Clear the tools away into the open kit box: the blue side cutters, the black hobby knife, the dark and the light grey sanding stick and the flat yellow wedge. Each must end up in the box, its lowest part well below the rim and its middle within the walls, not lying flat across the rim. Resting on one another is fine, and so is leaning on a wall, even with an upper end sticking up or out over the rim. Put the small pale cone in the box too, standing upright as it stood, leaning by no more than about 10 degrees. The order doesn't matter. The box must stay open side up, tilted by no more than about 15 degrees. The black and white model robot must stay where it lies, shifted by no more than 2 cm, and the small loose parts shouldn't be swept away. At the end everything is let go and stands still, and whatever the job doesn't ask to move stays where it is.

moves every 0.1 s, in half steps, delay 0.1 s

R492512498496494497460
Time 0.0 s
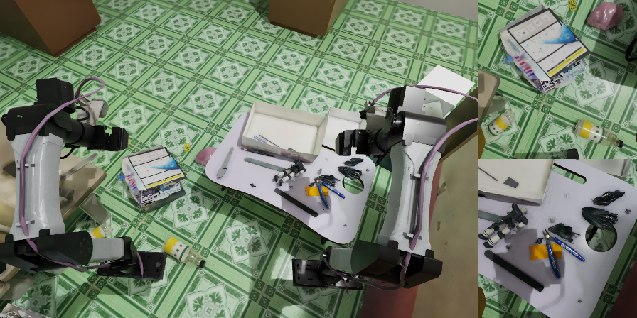C558 R576648351500589546600501498095 L400648358504589545600499494094

R486526497493488494460
R473556490486476489464
R458578485481464484484
R449594481478454479491
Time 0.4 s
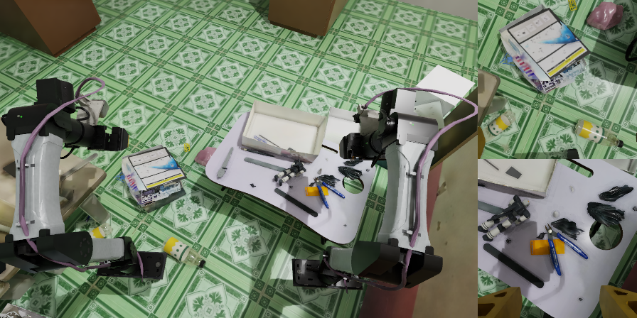C558 R571659350497593537599499511040 L400648358504589545600499494094

R447598481478448477500
R446602483478442477500
R448604485478440477500
R448604485479440481500
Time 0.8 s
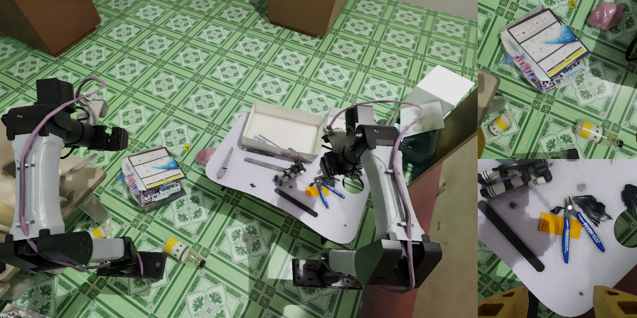C558 R561676346497597522592494540040 L400648358504589545600499494094

R446608487477438483500
R446614487474438487500
R444616486474438488500
R448610487477442493500
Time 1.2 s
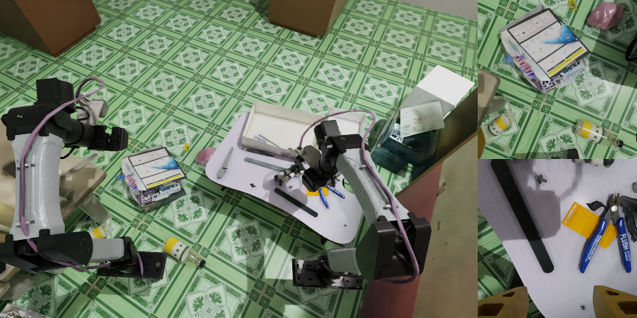C558 R552694343498600507574496567040 L400648358504589545600499494094

R451604488478446496500
R463582490486460497500
R471564492492472498500
R485536493496484499500
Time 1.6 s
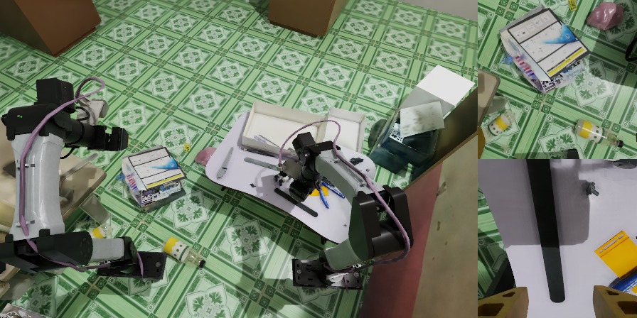C558 R547707343500600500561500579040 L400648358504589545600499494094

R493518493496490499500
R498508491496494499500
R501508486494494499500
R502508482492496498500
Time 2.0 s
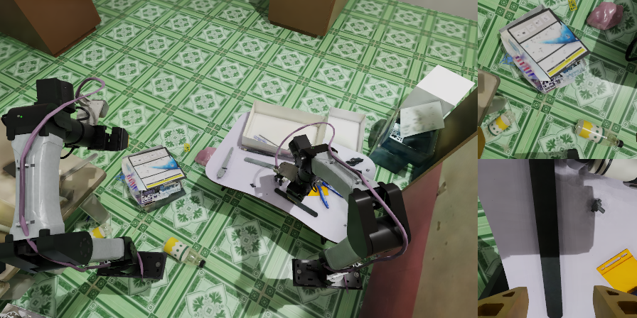C558 R546708344499600503559498580040 L400648358504589545600499494094

R502508480490496498500
R502506482492496498500
R501504484492498498500
R500502488494498499500
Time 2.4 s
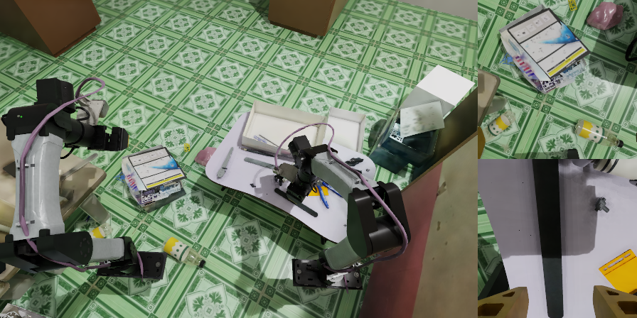C558 R546709343500600501558500581040 L400648358504589545600499494094

R500502492
hold
hold
hold
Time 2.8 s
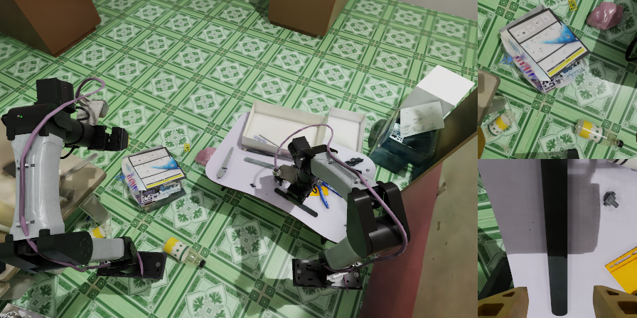C558 R546709342500600499558501582040 L400648358504589545600499494094

hold
R500512500
R498524500
R498548500
R495562505
R494562511505500503500
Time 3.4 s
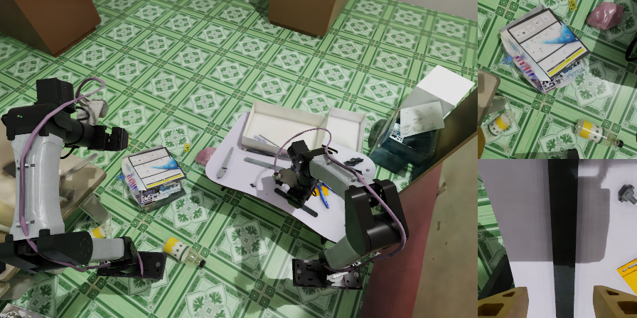C558 R546715339501600495557503582040 L400648358504589545600499494094

R492554519509500504500
R491540525511502504500
R491532525511502504500
R491518523511500504500
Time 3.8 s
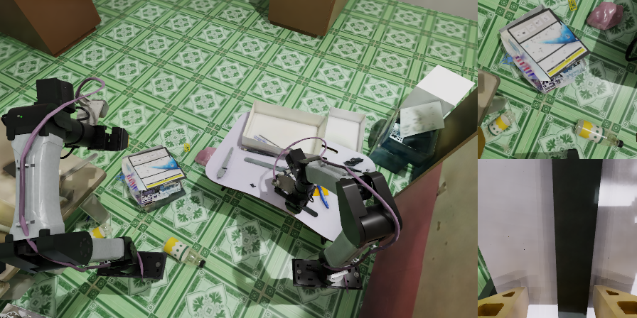C558 R546722339501600494557504582040 L400648358504589545600499494094

R492514519509500504500
R494514519509502504500
R492514519509502504500
R492514519509500504500
R492514519509502504500
R492514519509502504500
R494514519507502504500
R492514519507500504500
R492514519509500504500
R492514519509502504500
R492514519507502504500
R494514519509502504500
R492508519507502504460
R492502519507502504460
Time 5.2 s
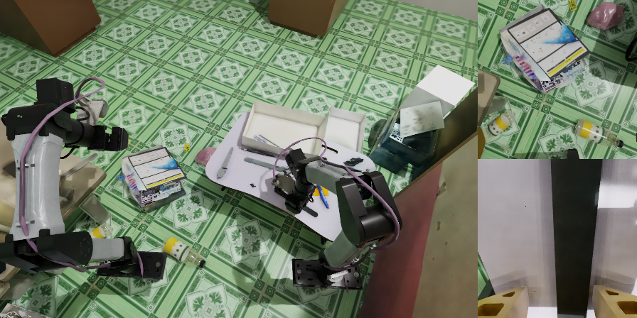C558 R546723340501600497557502582017 L400648358504589545600499494094

R494502511505500505483
R494502509504500503483
R494502509504502503483
R494502509
R494484509
R494468509
R494428509
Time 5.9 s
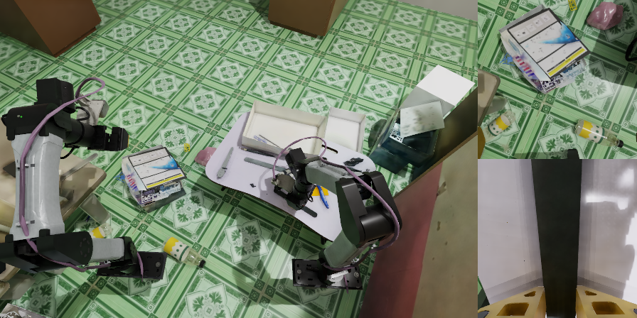C558 R546722340501600497557502582018 L400648358504589545600499494094

R494390511505502503490
R496352511507500504490
R499334504
R506338509502494502490
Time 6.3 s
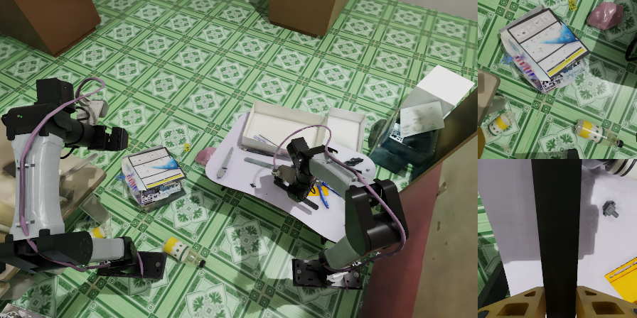C558 R545704345499600502557499582018 L400648358504589545600499494094

R510348518500488500490
R516382550504476501490
R521414578508466502490
R522458601510458502490
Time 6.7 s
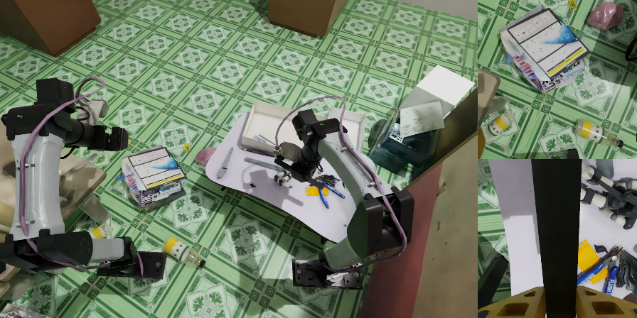C558 R545683354496600508549495587018 L400648358504589545600499494094

R519480616516452501490
R515488628522448502490
R512486639530446502490
R512484648534446503490
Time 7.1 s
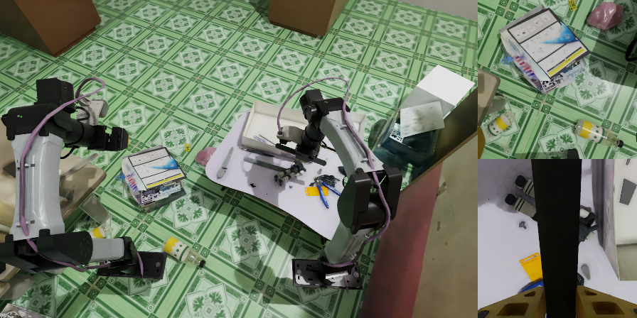C558 R548683373493599512529490595018 L400648358504589545600499494094

R512484651536448501490
R511484653537448499490
R512486651537448499490
R513506646533450497490
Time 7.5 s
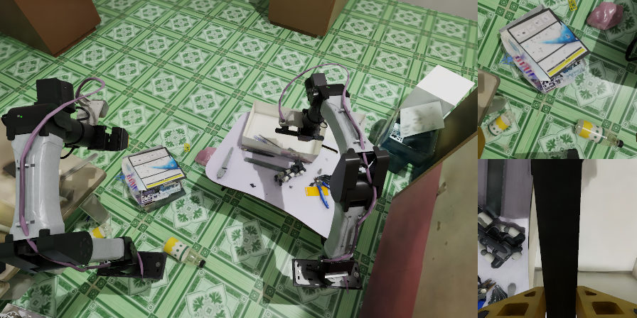C558 R550684398487596525502475597018 L400648358504589545600499494094

R514526640529452496490
R512568611517460495490
R509598586507468497490
R506618548496478497490
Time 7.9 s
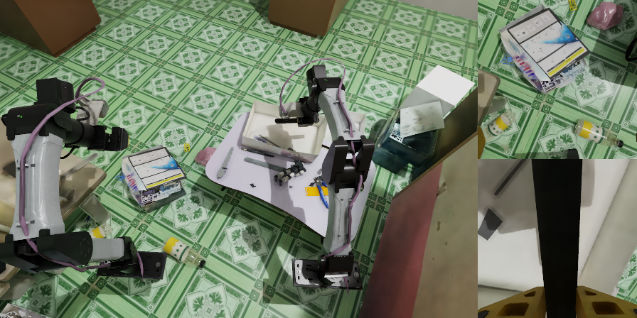C558 R551698414484595526483472594018 L400648358504589545600499494094

R506620532492486498490
R505596524494492501490
R507582518494496501490
R507560514
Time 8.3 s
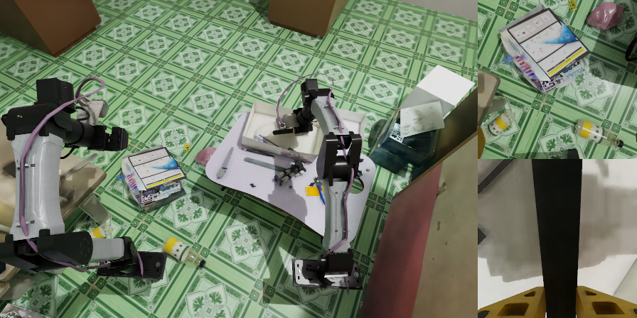C558 R551716415484597518478478595018 L400648358504589545600499494094

R510540512498500500490
R509516514
R508506512
R508502512
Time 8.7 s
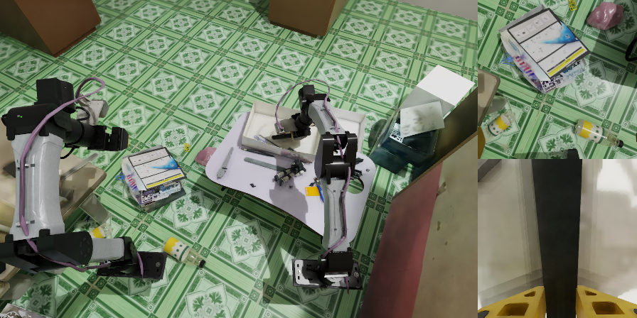C558 R551719416484597517478479595018 L400648358504589545600499494094

R508502510
R510502510
R508502510
R509502508
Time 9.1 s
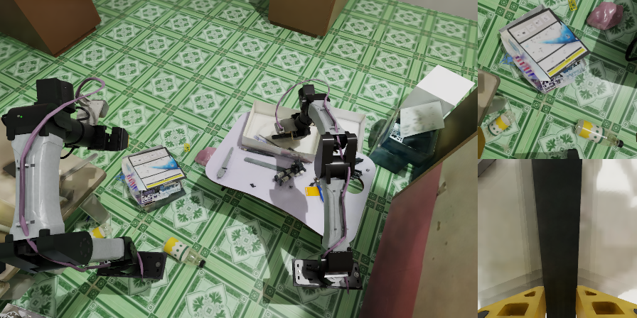C558 R551719417484597518478479595018 L400648358504589545600499494094

R507502504
R505502503
R504502501
hold
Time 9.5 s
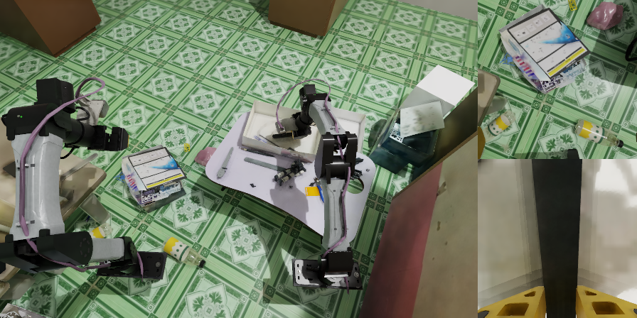C558 R552719417484597518478478595018 L400648358504589545600499494094

hold
hold
R500502500500500502538
R500502498500500502538
R498500498500500502529
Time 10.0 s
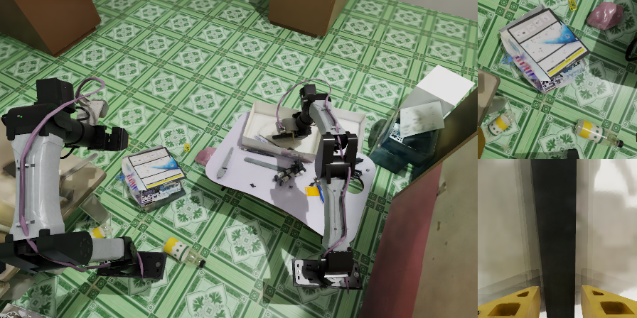C558 R552719417484597519479478595053 L400648358504589545600499494094

hold
R495498497
R496496497
R493480496
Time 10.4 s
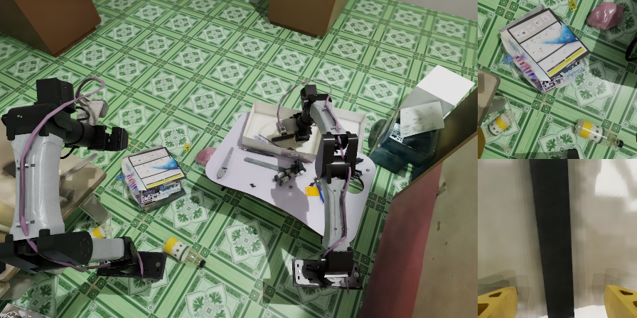C558 R552720417483597518479478595054 L400648358504589545600499494094

R489464494502500500500
R480426488506500499500
R475388485508502500500
R449352469510508500500
R428326461510512500500
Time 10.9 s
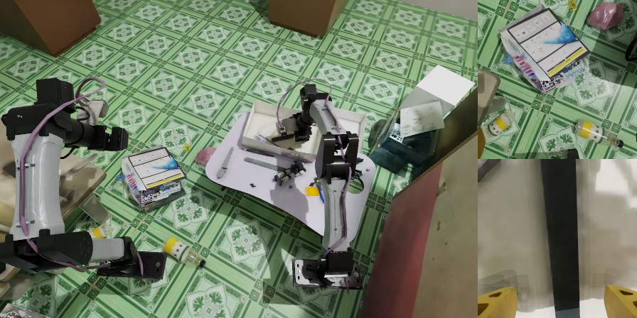C558 R550714414483597517479480596054 L400648358504589545600499494094

R407338446506522499500
R396368432498532500500
R393416417488542498500
R394448411484548497500
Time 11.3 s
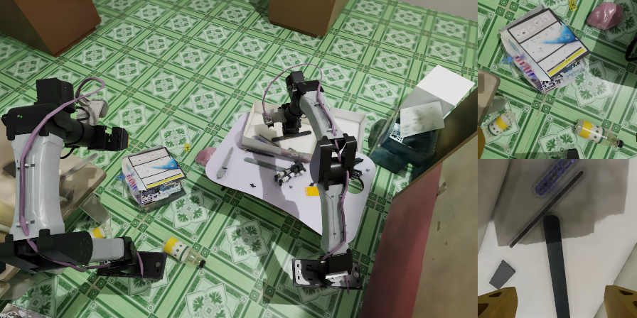C558 R531696406483597519486479597054 L400648358504589545600499494094

R398466412483554494500
R400472412481556492500
R405488417484556490500
R409504424482556488500
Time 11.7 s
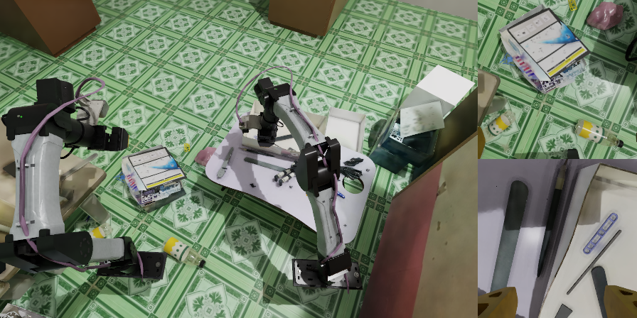C558 R512694392489599510505490599054 L400648358504589545600499494094

R438546444480546486500
R465580464479538483500
R493584482483528482500
R509570494487520485500
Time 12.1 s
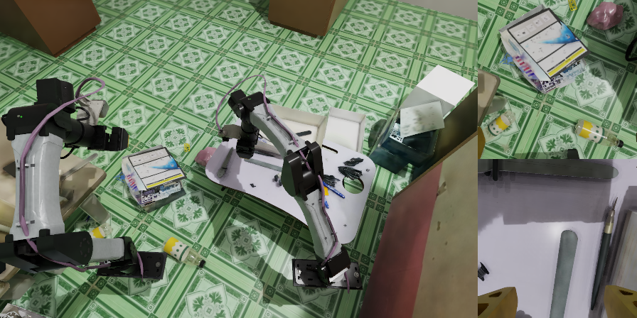C558 R501706383496600499521502598054 L400648358504589545600499494094

R510536500496512489500
R509510504501508494500
R507498506503506495500
R507496506503504496500
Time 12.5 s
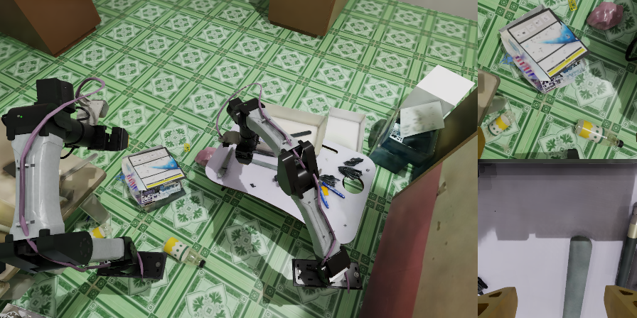C558 R501709383498600497524503597054 L400648358504589545600499494094

R505496505
R505496505
R505496505
R504496503
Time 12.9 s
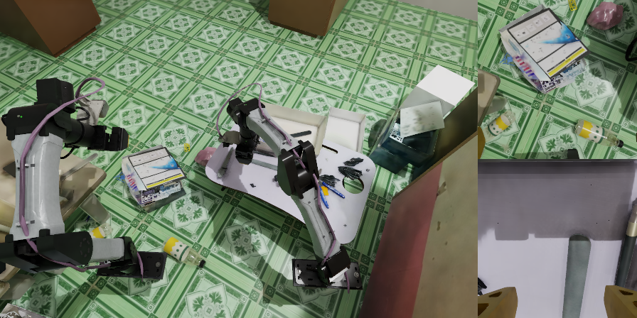C558 R502709383499600498525502597054 L400648358504589545600499494094

R502496502
R500496502
R500496500
hold
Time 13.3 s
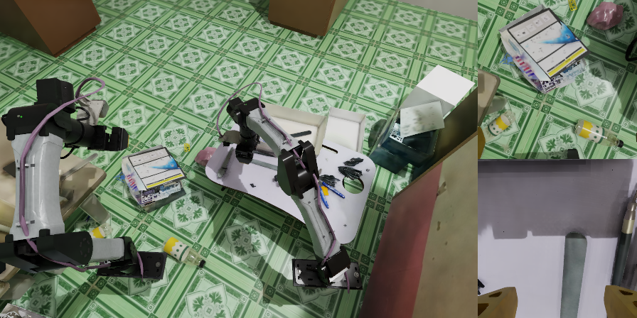C558 R502708384500600499525501597054 L400648358504589545600499494094

hold
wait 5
R502516498
R504528499
R504544501
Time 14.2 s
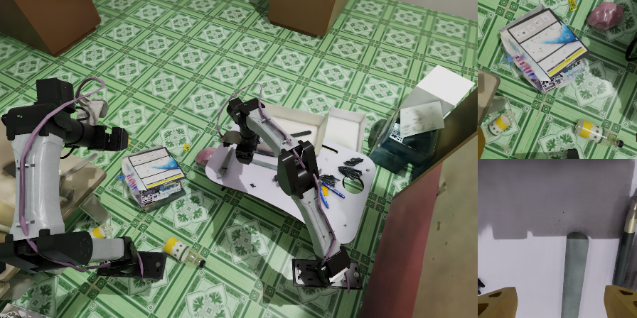C558 R503712382502600495525504597054 L400648358504589545600499494094

R500548508
R499540516509500504500
R495528524511500506500
R493508525513500507500
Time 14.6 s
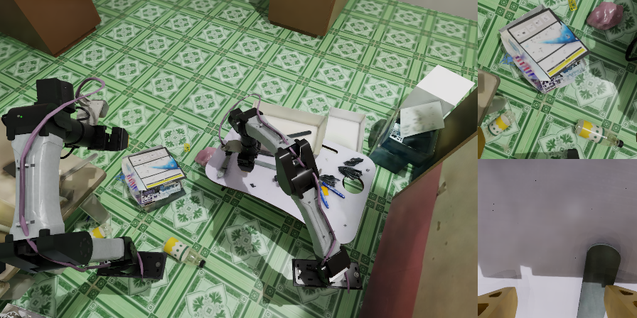C558 R504721380503600493526506596054 L400648358504589545600499494094

R493494525511500506500
R494490521509500506500
R494490519509500506500
R494490519509500506500
R494490519509500506500
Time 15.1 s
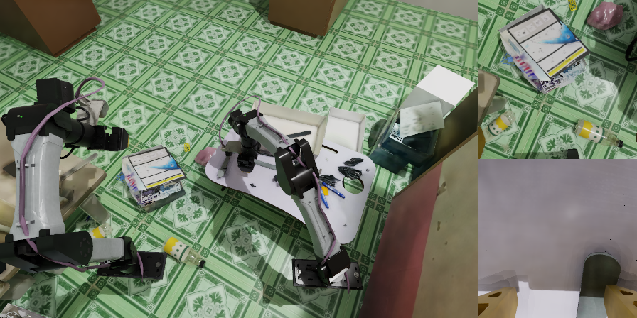C558 R504722381502600494526505596054 L400648358504589545600499494094

R494490517509500504500
R495490513507500504500
R498492508
R500490500
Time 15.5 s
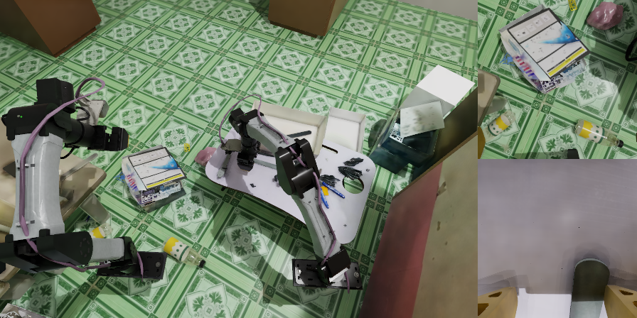C558 R503722384500600498526502596054 L400648358504589545600499494094

R501490496
R501490494
R501490494
R501492494
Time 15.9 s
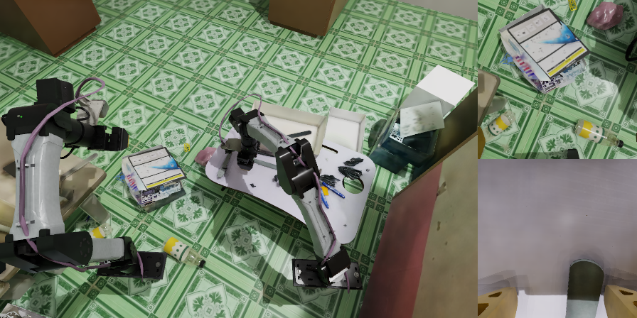C558 R503721384500600499526501596054 L400648358504589545600499494094

R503496495
R503500495
R501502496
hold
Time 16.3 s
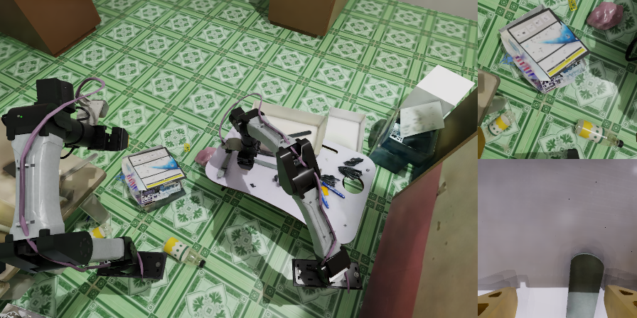C558 R504720384500600498526502597054 L400648358504589545600499494094

hold
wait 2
R500506500
R500510500
R500516502
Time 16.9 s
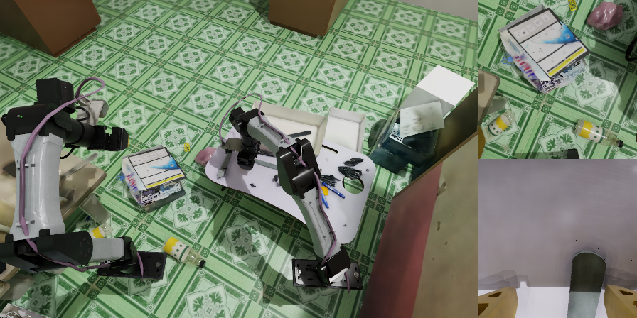C558 R504721383501600497526502596054 L400648358504589545600499494094

R499518504
R497520505
R497522504
R497520504
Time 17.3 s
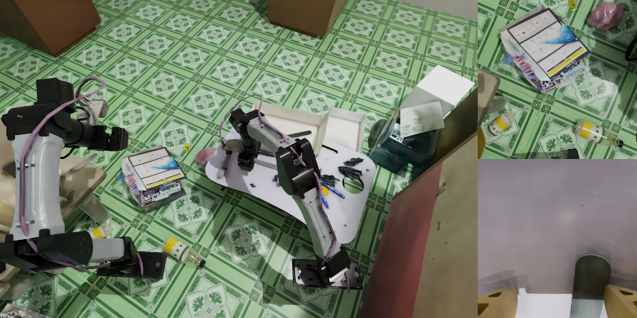C558 R504722383501600498526502597054 L400648358504589545600499494094

R497518504
R497518504
R497518504
R497518504
R497516504
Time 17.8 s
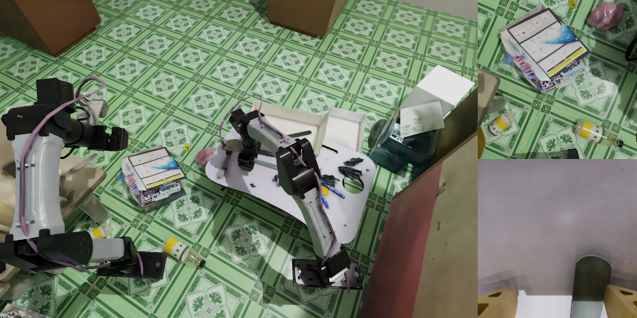C558 R504722383501600498526502597054 L400648358504589545600499494094

R499516504
R500516502
R500516502
R498516502
R498514502
R498516500
R500514502
R500516502
R500514502
R498514502
R500516500498500500460
R500516500498500500460
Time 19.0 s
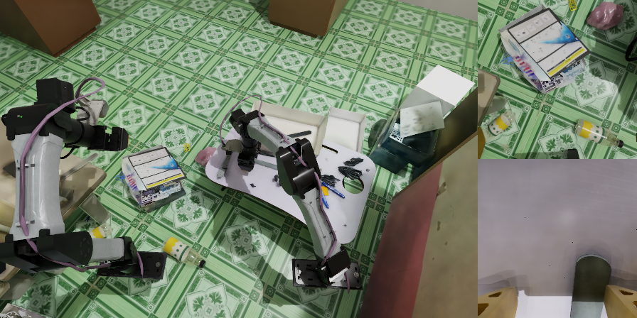C558 R504722385500600501527499596025 L400648358504589545600499494094

R499516494496498499464
R501514484492498498485
R500516480488498498500
R501514478488498498500
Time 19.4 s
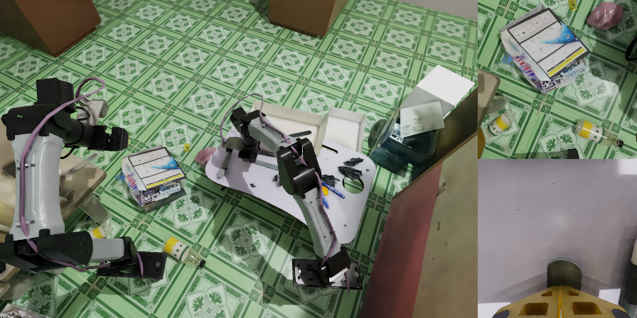C558 R504722387500600503526497596000 L400648358504589545600499494094

R502514478488500498500
R502514480488500498500
R502514480490500498500
R502514482490500498500
R501512484492500498500
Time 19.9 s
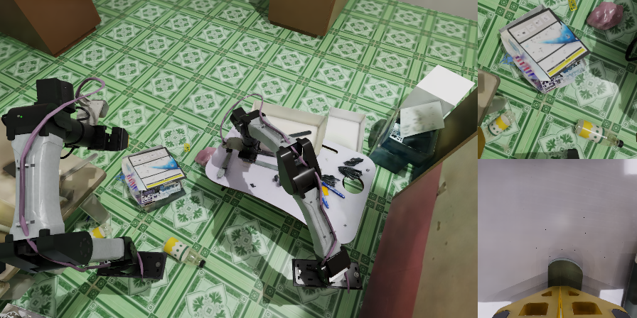C558 R504722386499600502526498596000 L400648358504589545600499494094

R501512484492500498500
R503512486492500498500
R503512486494500499500
R502512488494500499500
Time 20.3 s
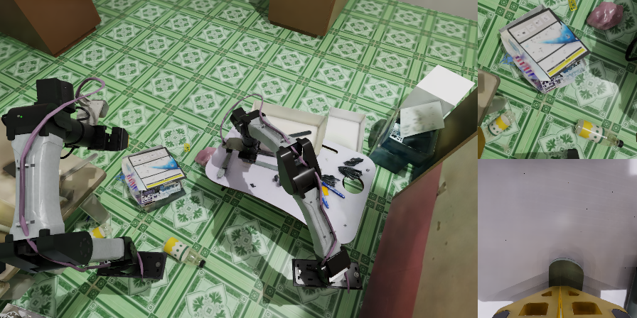C558 R504722386499600501526499596000 L400648358504589545600499494094

R502512488495500497500
R502512488495500497500
R502512488
R502512488
R502512488
R502512488
R502512488
R502512488
R502502488
R502492488
R504488491495494497500
R505486497498490498500
R505484505502492500500
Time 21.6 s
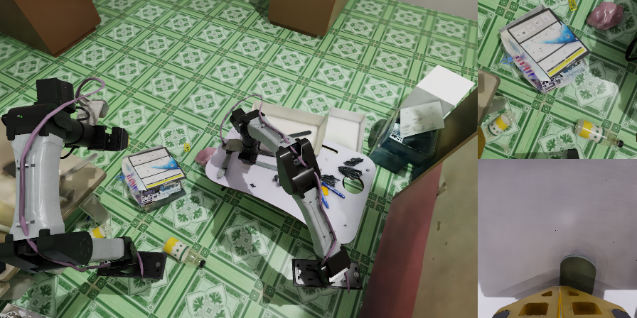C558 R504722383500600496525504597000 L400648358504589545600499494094

R504484511506494499500
R502484519508496500500
R501480523512498500500
R499480522512500500500
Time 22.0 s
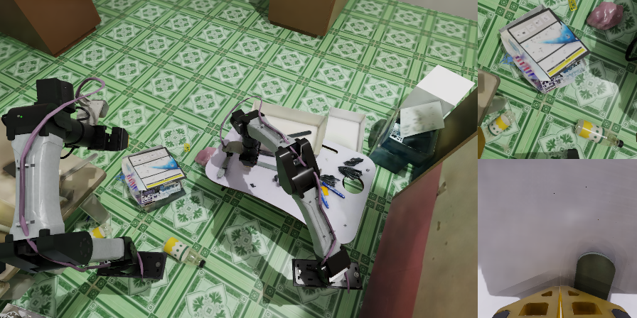C558 R505723381501600493522507597000 L400648358504589545600499494094

R499480526514500501500
R499482524512500500500
R499482524512500500500
R499482524512500502500
R498482522512500502500
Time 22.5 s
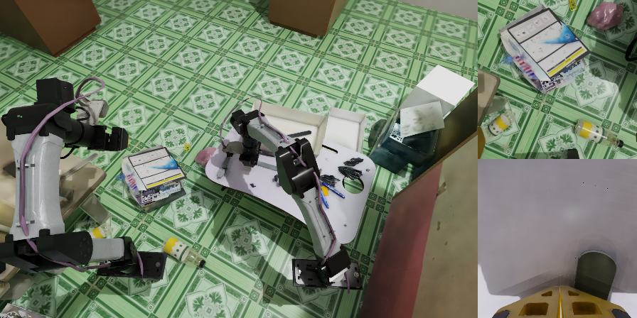C558 R505722382502600494522506597000 L400648358504589545600499494094

R496484520509500504500
R495484515507500504500
R496484511505500503500
R497488505
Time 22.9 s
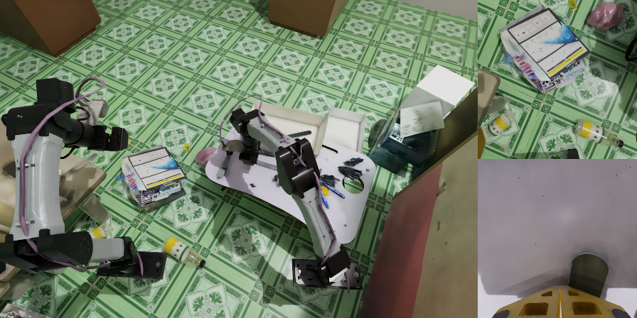C558 R505722384501600497522502598000 L400648358504589545600499494094

R500492500
R500492498
R500492498
R500494498
R500494498
R500494498
R500494498
hold
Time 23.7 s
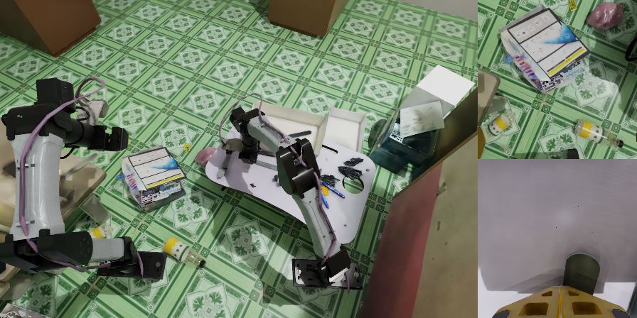C558 R504720384501600499521501598000 L400648358504589545600499494094

hold
R503504496
R501504496
R501504496498500500540
R501504496498500500540
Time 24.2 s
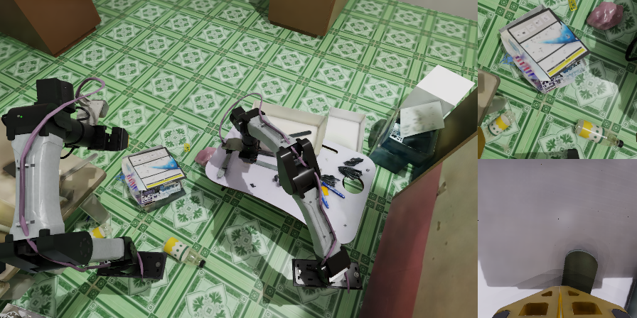C558 R504720384500600499521501598014 L400648358504589545600499494094

R503502496498500500536
R500502498498500500511
R500502498500500500506
hold
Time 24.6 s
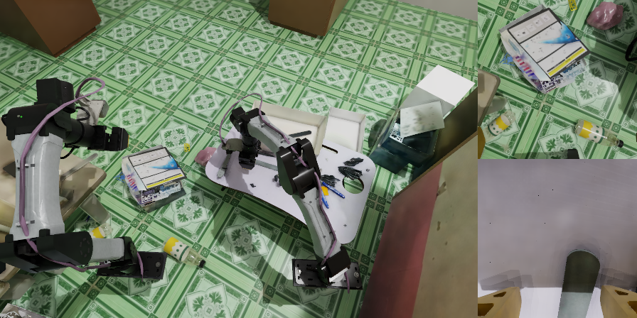C558 R505721384501600498521502598049 L400648358504589545600499494094

hold
R497498504
R497500504
R497506504
R497510504
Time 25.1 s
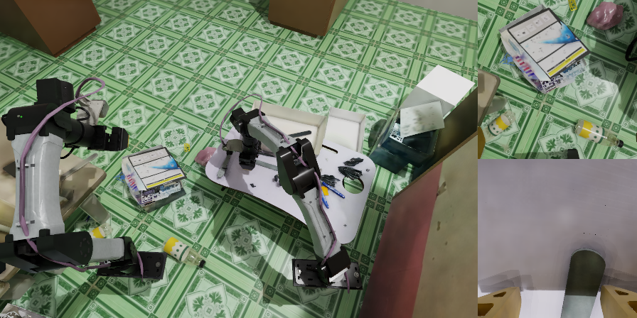C558 R505722383501600497521502598049 L400648358504589545600499494094

R499514504
R499514504
R497516504
R497512504
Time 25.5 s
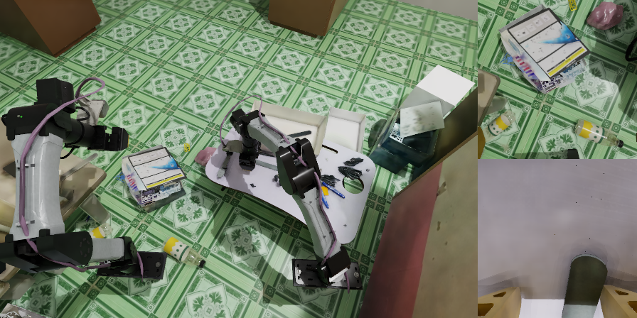C558 R505723384501600498521502598049 L400648358504589545600499494094

R497512504
R500512502
R500512500
R500512500
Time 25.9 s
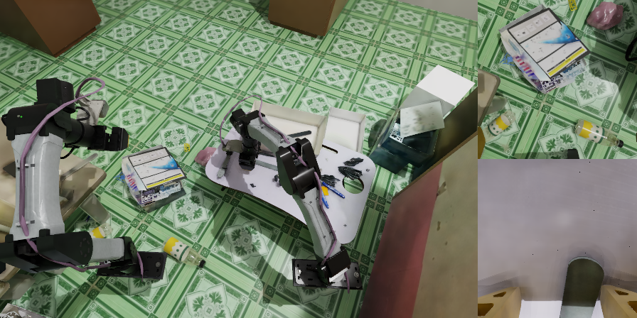C558 R504723384500600499521501598049 L400648358504589545600499494094

R500512500
R500512500
R500510500
R500510500
R500510500
R500510500
R500510498
R500510498
R503510496498502500460
R503510496496502499460
R503510495496500499469
